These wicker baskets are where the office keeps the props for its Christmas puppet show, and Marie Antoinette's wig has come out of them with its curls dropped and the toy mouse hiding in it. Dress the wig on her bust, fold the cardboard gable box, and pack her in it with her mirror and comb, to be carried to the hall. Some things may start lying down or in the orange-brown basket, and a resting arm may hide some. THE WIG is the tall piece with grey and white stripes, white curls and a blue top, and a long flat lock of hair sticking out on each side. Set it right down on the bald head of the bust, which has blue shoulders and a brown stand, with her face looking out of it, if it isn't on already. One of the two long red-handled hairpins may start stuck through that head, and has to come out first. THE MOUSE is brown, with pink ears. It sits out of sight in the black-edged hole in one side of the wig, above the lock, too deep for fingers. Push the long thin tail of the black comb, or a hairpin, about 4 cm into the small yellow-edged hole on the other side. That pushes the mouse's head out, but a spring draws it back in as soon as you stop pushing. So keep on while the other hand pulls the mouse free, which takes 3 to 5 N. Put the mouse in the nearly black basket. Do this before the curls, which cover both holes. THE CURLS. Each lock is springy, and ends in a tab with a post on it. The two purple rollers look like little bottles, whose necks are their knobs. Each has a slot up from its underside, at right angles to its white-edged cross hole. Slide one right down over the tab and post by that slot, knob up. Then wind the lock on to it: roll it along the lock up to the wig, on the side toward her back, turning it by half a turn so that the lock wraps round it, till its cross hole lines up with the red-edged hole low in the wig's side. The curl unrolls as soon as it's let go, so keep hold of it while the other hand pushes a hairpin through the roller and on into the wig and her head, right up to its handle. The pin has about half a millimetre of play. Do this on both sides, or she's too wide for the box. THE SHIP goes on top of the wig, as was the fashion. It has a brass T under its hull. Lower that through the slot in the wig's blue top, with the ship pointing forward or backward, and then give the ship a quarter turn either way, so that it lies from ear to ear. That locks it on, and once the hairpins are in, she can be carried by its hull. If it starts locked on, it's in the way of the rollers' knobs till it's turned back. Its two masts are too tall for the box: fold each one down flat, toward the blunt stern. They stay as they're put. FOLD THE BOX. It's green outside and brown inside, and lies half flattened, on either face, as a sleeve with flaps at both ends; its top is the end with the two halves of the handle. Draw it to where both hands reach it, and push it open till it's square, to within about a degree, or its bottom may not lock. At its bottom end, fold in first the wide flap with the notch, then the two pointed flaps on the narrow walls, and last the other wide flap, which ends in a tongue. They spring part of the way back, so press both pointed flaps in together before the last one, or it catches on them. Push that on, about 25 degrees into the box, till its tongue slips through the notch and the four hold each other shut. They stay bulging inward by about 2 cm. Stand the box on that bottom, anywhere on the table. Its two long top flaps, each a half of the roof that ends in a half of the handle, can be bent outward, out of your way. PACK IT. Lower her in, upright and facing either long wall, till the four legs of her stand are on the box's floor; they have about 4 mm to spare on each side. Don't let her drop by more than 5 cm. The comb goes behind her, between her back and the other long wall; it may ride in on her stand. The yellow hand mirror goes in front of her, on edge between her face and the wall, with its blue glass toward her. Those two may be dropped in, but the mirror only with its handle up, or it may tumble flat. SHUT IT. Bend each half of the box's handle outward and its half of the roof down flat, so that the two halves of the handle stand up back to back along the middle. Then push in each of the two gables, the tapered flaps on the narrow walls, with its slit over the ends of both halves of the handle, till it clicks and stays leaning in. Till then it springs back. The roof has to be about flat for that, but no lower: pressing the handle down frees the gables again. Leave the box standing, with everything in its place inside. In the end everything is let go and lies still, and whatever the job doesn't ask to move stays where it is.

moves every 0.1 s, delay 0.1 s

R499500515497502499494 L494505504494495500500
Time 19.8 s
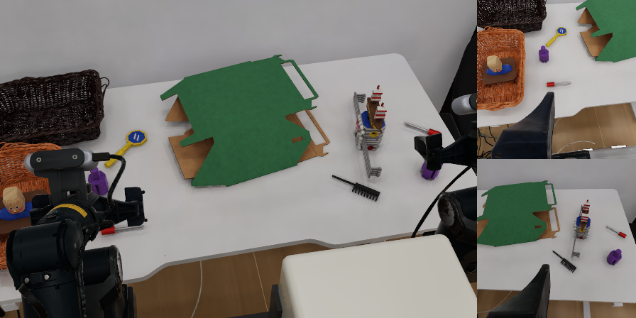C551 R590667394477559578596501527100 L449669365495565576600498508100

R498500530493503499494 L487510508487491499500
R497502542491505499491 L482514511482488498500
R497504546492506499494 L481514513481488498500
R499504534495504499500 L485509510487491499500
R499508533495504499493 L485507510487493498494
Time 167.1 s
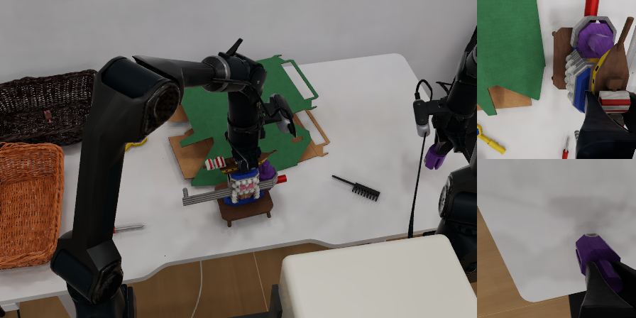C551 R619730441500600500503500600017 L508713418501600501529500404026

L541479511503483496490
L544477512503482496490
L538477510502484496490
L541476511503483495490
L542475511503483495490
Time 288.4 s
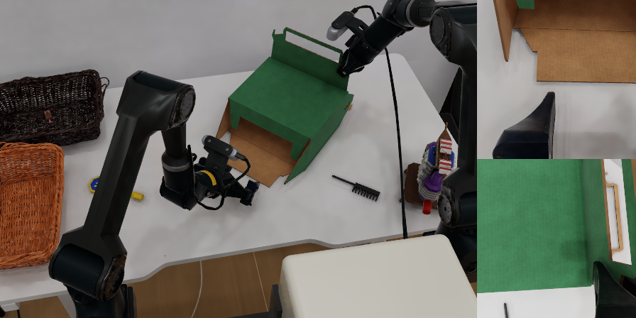C551 R566711486465590525557499582002 L503746436545562565583498444099

R501505497 L505482509506501497500
R501505497 L503488506504501498500
R501505497 L502494503
R501505497 L501497502
R501505497 L501497502
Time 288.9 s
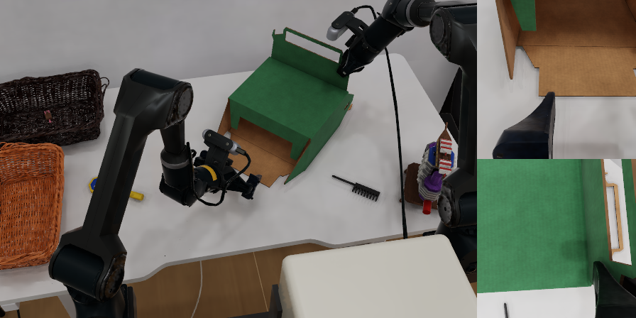C551 R566711486465590525557499582002 L505742438547557567582499443099

R501505497 L501497502
R501505497 L501497502
R501505497 L501498502
R501505497 L500498502
R501505497 L500498501
R501505497 L501498501
R501505497 L501498501
R501505497 L501498501
R501505497 L501498501
R499505498 L514499494501498499476
R498505499 L526500486500496499476
R497505500 L527500485500496499487
R496505501 L529503482499495500473
R494505502 L530504481499494500474
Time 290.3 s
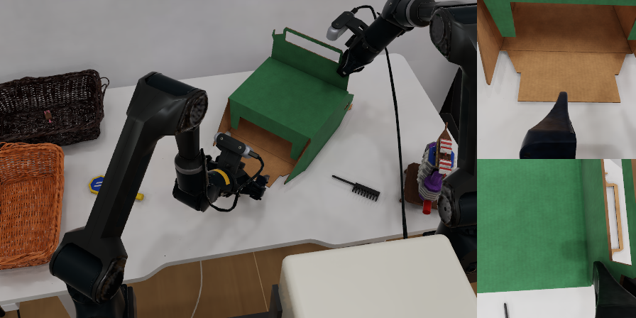C551 R566711486465590525557499582002 L512741435546556569583499445070

R495505502 L525505484499494500486
R496505500 L528506484499494500474
R498505499 L530507483499494501475
R498505499 L526507485498495501487
R498505499 L529507484498495501473
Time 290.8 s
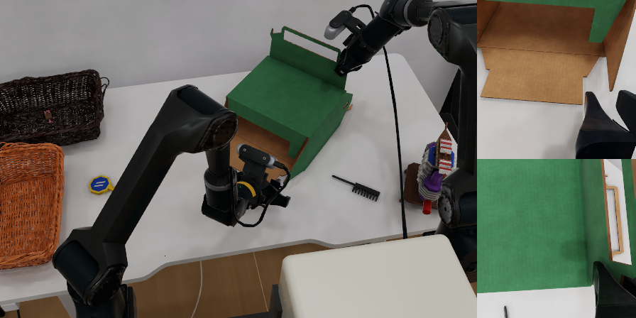C551 R565711487465590525557499582002 L524741428542556572587499450026

R498505499 L532508484498494501474
R498505499 L524507488498495501488
R499505498 L523506503498496501500
R499505498 L522506518498497501500
R501505497 L508506526500498500500
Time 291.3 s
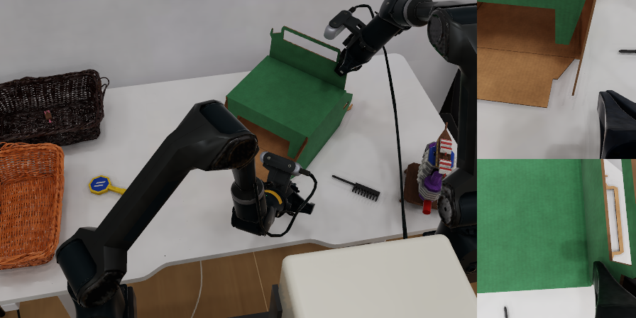C551 R564711487465590525557499582002 L535741425538556573589500454000

R503505495 L489507528502499499500
R503505495 L474508531504500498500
R503505496 L472506534506502496500
R503505496 L480505523505502496500
R503505496 L488504526506507496500
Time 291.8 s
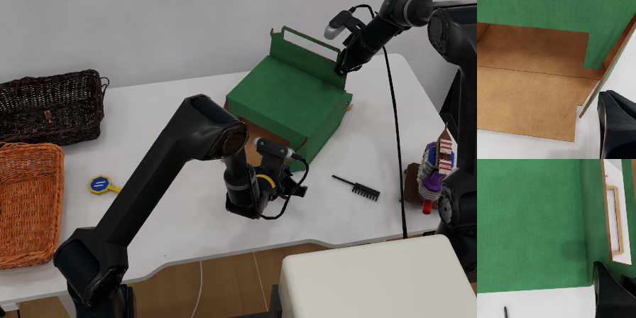C551 R564711487465590525557499582002 L530742438539551576589501454000

R503505496 L494504531507511496500
R503505496 L498504525505510496500
R503505496 L504501527505508496500
R502506495 L510501528504506496500
R502505496 L495501519502504497500
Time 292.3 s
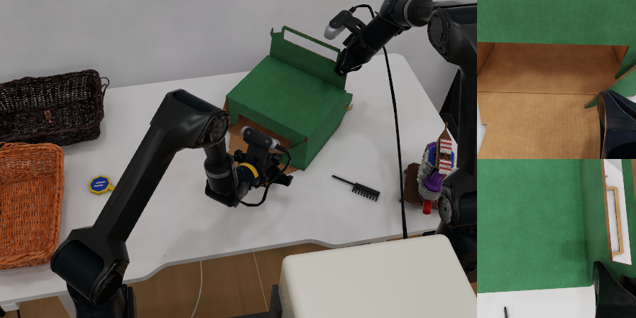C551 R564711487465590525557499582002 L527742449549544575583501445000

R502505496 L477503506498502499500
R502505496 L463505495496501501500
R502505496 L471503494496500501500
R502505496 L471500494497500501500
R502505496 L468498494497500500500
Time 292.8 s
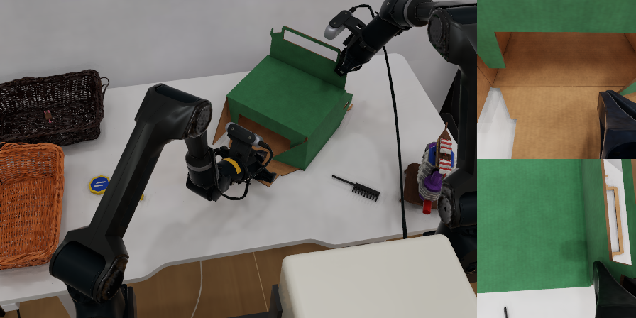C551 R564711487465590525557499582002 L518744450551546573582501442000

R502505496 L461498492497500501500
R502505496 L470499495
R502505496 L470499499497500501500
R502505496 L468499501497502501500
R502505496 L472499501497502501500
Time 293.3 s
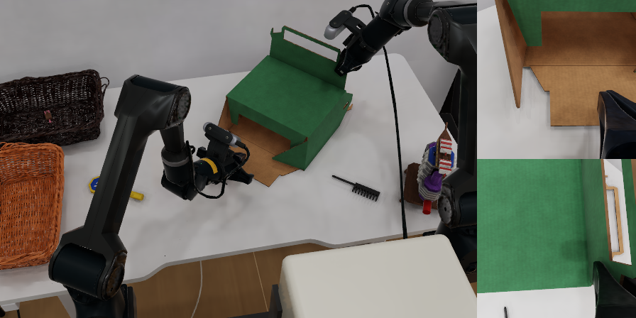C551 R564711487465590525557499582002 L505743448550549571581501442000

R502505496 L470501506496503501500
R502505496 L470502510496504502500
R502505496 L470502514496506502500
R502505496 L469500520497506502500
R502505496 L469499523497506502500
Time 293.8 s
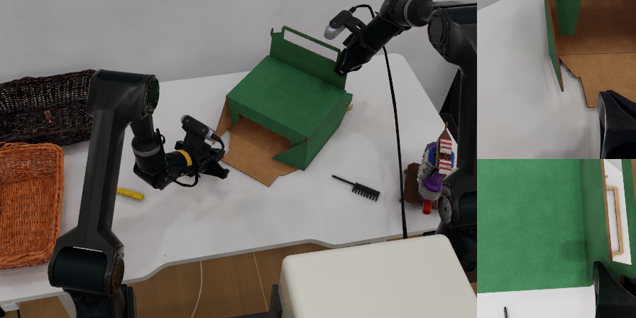C551 R564711487465590525557499582002 L492743452553553566578500437000

R502505496 L469499522496507503500
R502505496 L474500523496506503500
R502505496 L479500525497505503500
R502505496 L496500528498503501500
R502505496 L511501531
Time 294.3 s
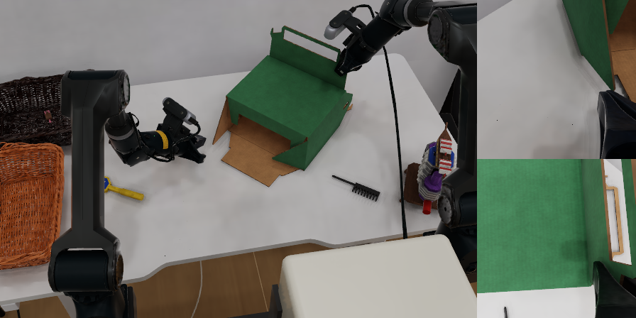C551 R564711487465590525557499582002 L482742462557556560572501430000

R502505496 L525505512499500498500
R502505496 L534507493500500497500
R502505496 L541508484503498495500
R502505496 L544507484505496493500
R502505496 L531506490504496495500
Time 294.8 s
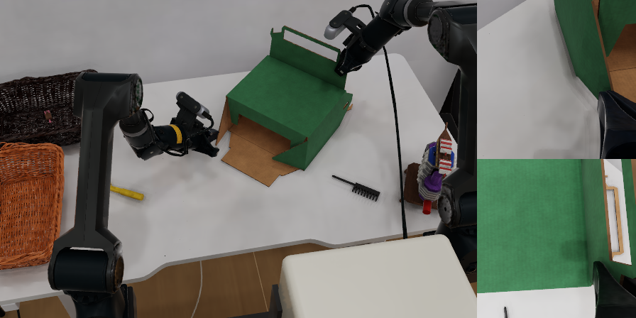C551 R564711487465590525557499582002 L492741464559553561572500430000

R502505496 L531504498504492495500
R502505496 L533503505505488494500
R502505496 L536503512505488493500
R502505496 L535502516506490494500
R502505496 L520501500502494498527
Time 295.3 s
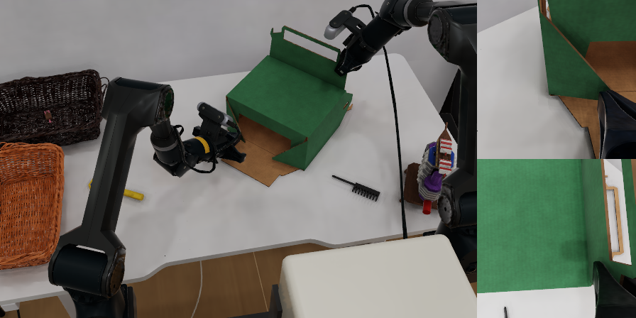C551 R564711487465590525557499582002 L505743464555545571579500439000

R502505496 L507500480499497500527
R502505496 L499501469496499502518
R499500491501499497498 L495501463495499503529
R496496486504499495498 L494500462495499503527
R493493484505499494498 L496499464496499503515
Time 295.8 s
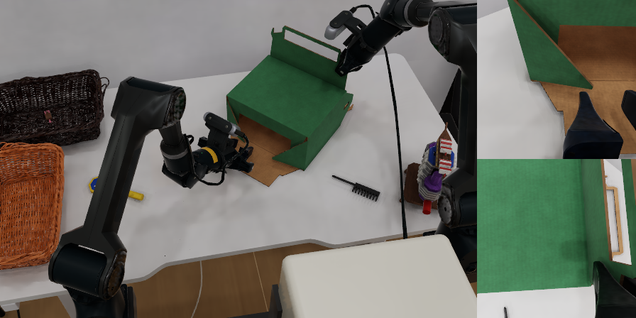C551 R565711486466590527559498581002 L506744455552548571581499441044

R489489483507496493498 L496499463495499503528
R487488482508495493498 L495499461495499504527
R488489483507495493498 L495500463495499504515
R486487480508496492498 L497500477498499502500
R485486478510496491498 L499499491
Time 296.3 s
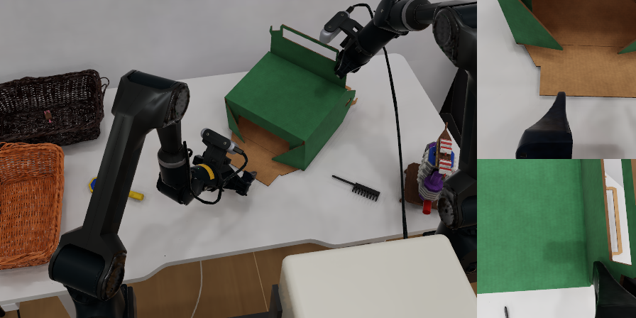C551 R563706482473589537560486579002 L504744439549557567581499442079

R481483471513497489498 L501498499
R478483467514497487498 L501498500
R477483464515497487498
R478485464515497486498
R487492474510498490498
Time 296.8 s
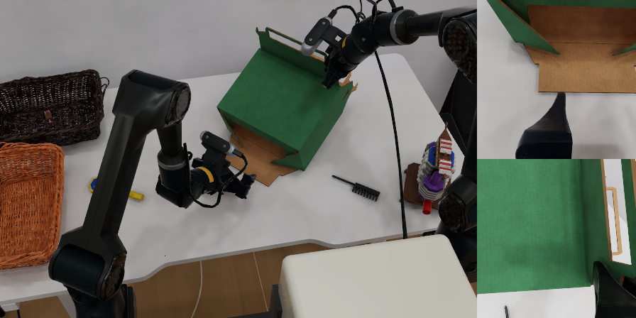C551 R555697471484583554554462575003 L504743438548556567581499442079

R504503497499500497498
R520513516489502503498
R522514517487502504498
R522516520485500505498
R521518522483498507498
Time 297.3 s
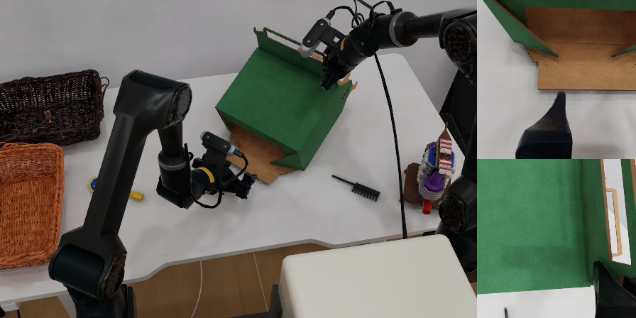C551 R555698473483583553555464575003 L504743438548556567582499442079

R519520521483497507498
R516519517485496507498
R511517513487495506498
R509515510488495506498
R505511505491495504498
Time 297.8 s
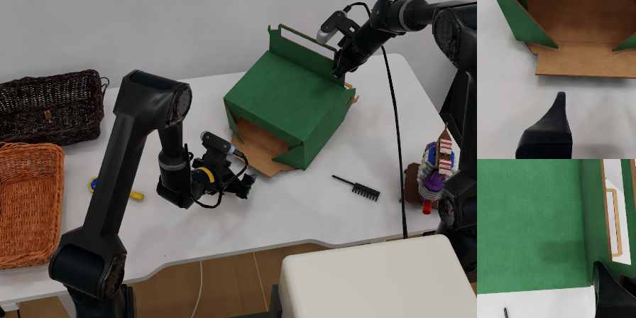C551 R562706482473589537560485579003 L504743438548556567582499442079

R504509503492495503498
R502507502493494503498
R502506502493494503498
R502505501494495502498
R501504500495495502498
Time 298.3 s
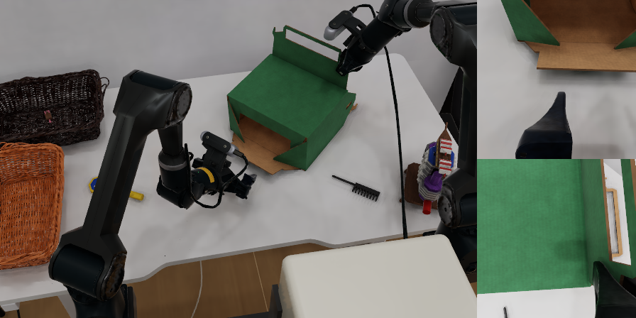C551 R565710486468590529560496580002 L504743438548556567582499442079

R499501499496495501498
R498499497497495501498
R497501496498496500498
R498504497498497500498
R498506497498497500498
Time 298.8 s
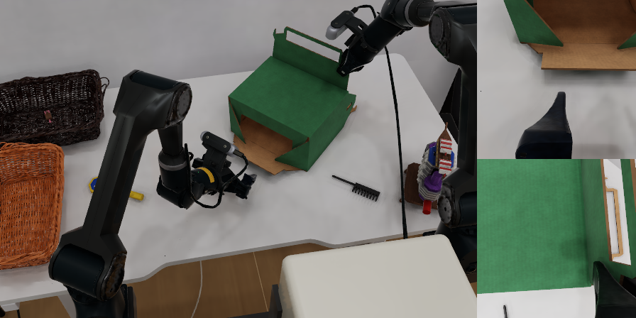C551 R566711486466591526559499581002 L504743438548556567582499442079

R498505497499497500498
R498505497499497500498
R498505496498497500498
R498505496498497500498
R498505496498497500498
R498505496498497500498
R498505496498497500498
R498505496498497500498
R500505495498497500498
R502505494498497500498
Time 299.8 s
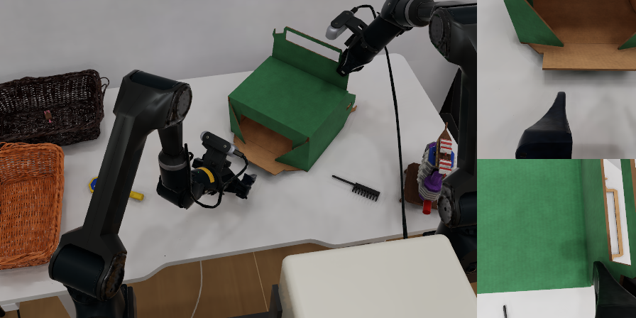C551 R566711487466590526558499581002 L504743438548556567582499442079

R504506493498497500498
R506506492
R507506490
R508506490
R507506491
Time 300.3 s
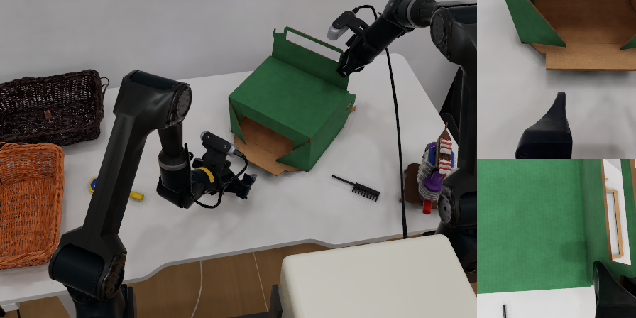C551 R566711486464590526557499582002 L504743438548556567582499442079

R506506491497499499498
R505506492497499499498
R505506492497499499498
R504506492497499499498
R504506492497499499498
R504506493497499499498
R504506493497498499498
R504506493497498499498
R504506493497498499498
R504506493497498499498
R504506493497499499498
R505507491497498499498
R507507490497498499498
R509507490497498499498
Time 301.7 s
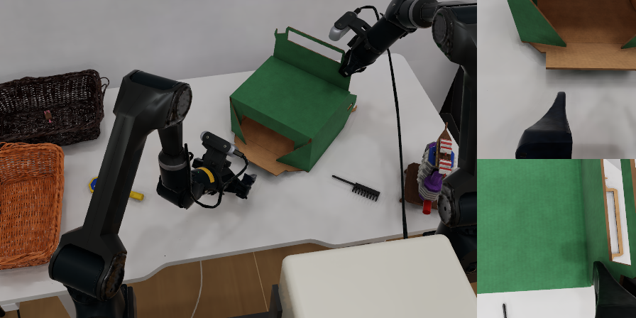C551 R567711486464590526557499582002 L504743438548556567582499442079

R509508489497498498498
R508508490497499498498
R506508491497499499498
R505507492497499499498
R505507492497498499498
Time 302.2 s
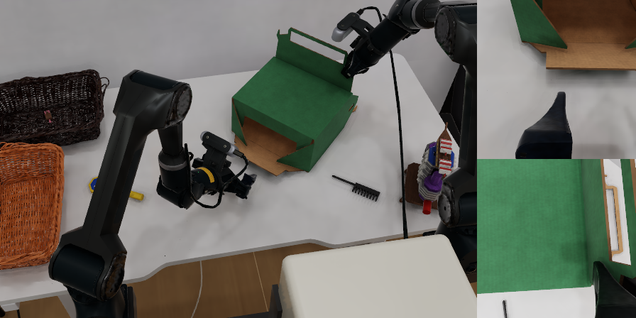C551 R568711485464590526558499582002 L504743438548556567582499442079

R504507492497498499498
R504508492497498499498
R504507493497498499498
R504507492497498499498
R504507492497498499498
R504508492497498499498
R504508492497498498498
R504507493497498498498
R501507495497498499498 L508489506500501500517
R498506496497499499498 L516477511500501500517
R497505497497499499498 L518475512499500500508
R498505497497498499498 L522487521
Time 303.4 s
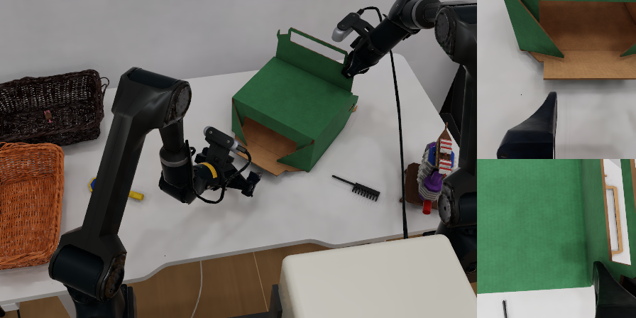C551 R568711485464590526558499582002 L506739439549556567581500441095

R498505497497498499498 L523501529
R498505497498498499498 L517506524
R498505496 L516515523
R498505496 L517522524498499500500
R498505496 L515520521
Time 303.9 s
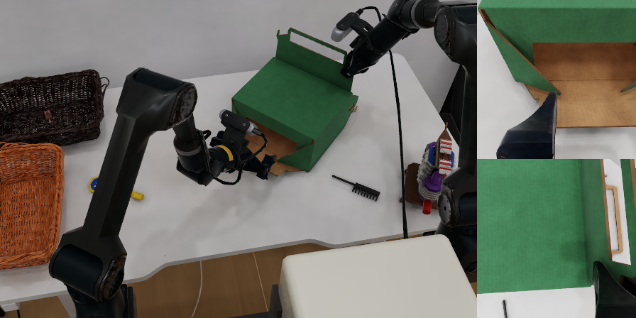C551 R568711485465590526558499582002 L515738449549555568581501441095

R498505496 L514515520499499499500
R499505496 L515510521500499498500
R498505496 L517508524
R498505496498498499498 L517508525500499498500
R498505496498497499498 L510508517
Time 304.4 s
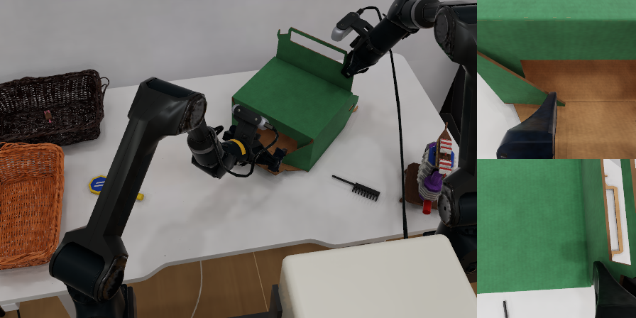C551 R568711485465590526559499581002 L522741458550553569581501441095

R498505496498497499498 L504509508
R498505495498497499498 L492508489496500501500
R498505495498497499498 L483506476495500502500
R498505495498497499498 L478504470495500503500
R498505495498497499498 L476494468497500502500
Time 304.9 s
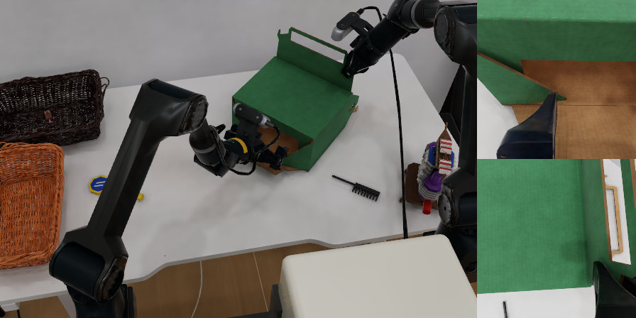C551 R568711485465590526559499581002 L521742457549555568581499442095

R498505495498497499498 L476483471
R498505496498497499498 L478479476
R498505496498497499498 L479482479
R498505496498497499498 L481487480
R498505495498497499498 L482490481
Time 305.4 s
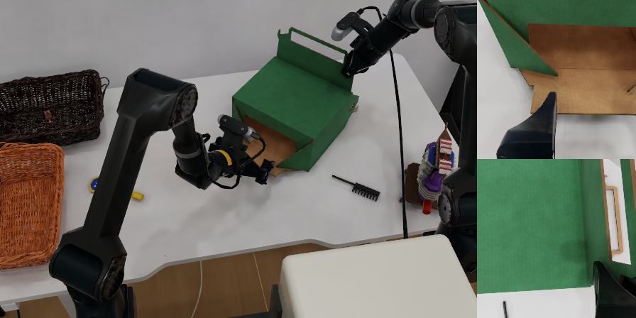C551 R568711485465590526559499581002 L512739445548557566581498442095

R498505496498497499498 L486498487501500500484
R498505496498497499498 L490503492502500500484
R498505496498497499498 L493505496502500500491
R498505496498497499498 L494507495
R498505496498497499498 L493510495
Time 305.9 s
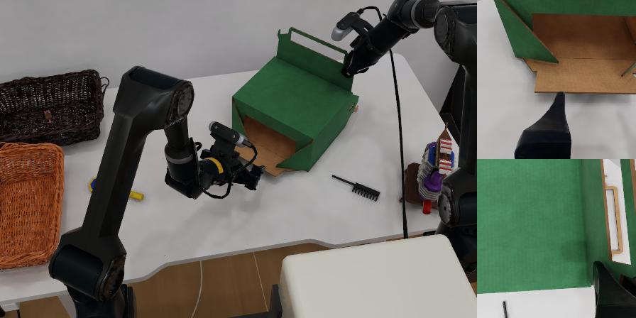C551 R568711485465590526559499581002 L509738440549556567581499442080

R498505496498497499498 L493510495
R498505496498497499498 L493510495
R498505496498497499498 L493510495
R498505495498497499498 L494507496
R498505496498497499498 L495505498
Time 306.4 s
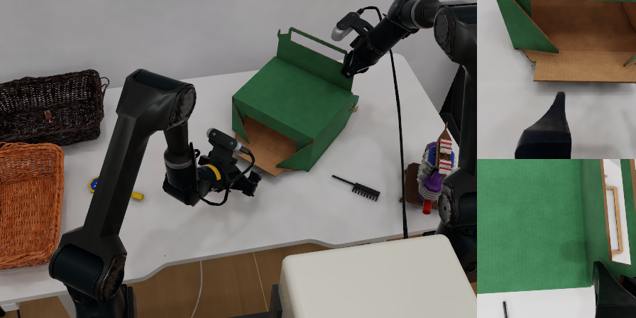C551 R568711485465590526559499581002 L507741438549556567581499442080

R498505496498497499498 L496503499
R498505496498497499498 L496502499
R498505496498497499498 L496502499
R498505496498497499498 L496502499
R498505496498497499498 L496502499
R498505496498497499498 L496502499
R498505496498497499498 L496502499
R498505495498497499498 L497502499
R498505495498497499498 L498501499
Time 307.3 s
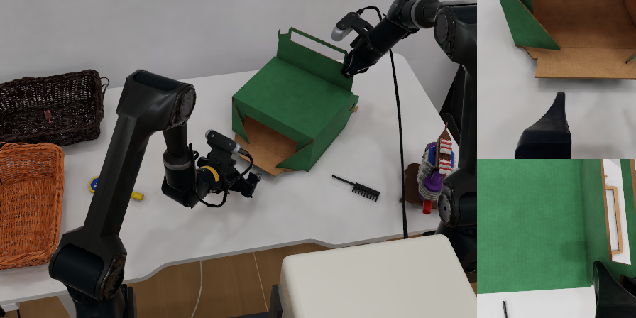C551 R568711485465590526559499581002 L507742438548556567582499442080

R498505496498497499498
R498505496498497499498
R498505496498497499498
R498505496498497499498
R498505496498497499498 L508498497500500500482
R498505495498497499498 L514495494500499500482
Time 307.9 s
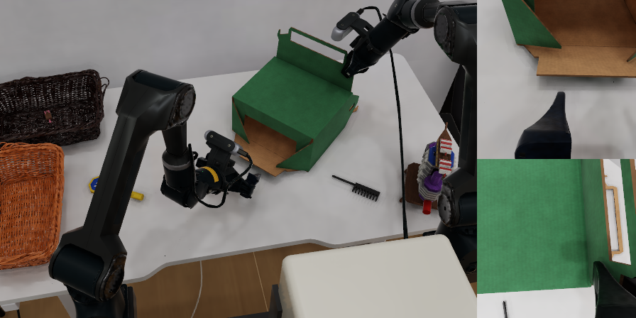C551 R568711485465590526559499581002 L506742438548556567582499442075

R498505495498497499498 L521493491500499500472
R498505496498497499498 L523491491500498500480
R498505496498497499498 L523489492500498500472
R498505496498497499498 L522489492499498500481
R498505496498497499498 L523489493499498500473
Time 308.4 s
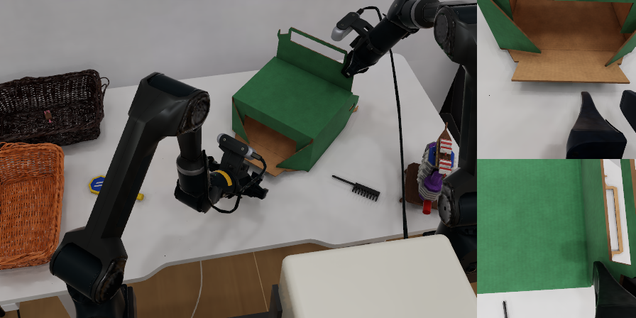C551 R568711485465590526559499581002 L514740434548556568582500443030

R498505496498497499498 L523489494500498500482
R498505496498497499498 L527493501500497499484
R498505496498497499498 L530495508501497499493
R498505495498497499498 L533501517501496498500
R498505496498497499498 L534509520500496499500
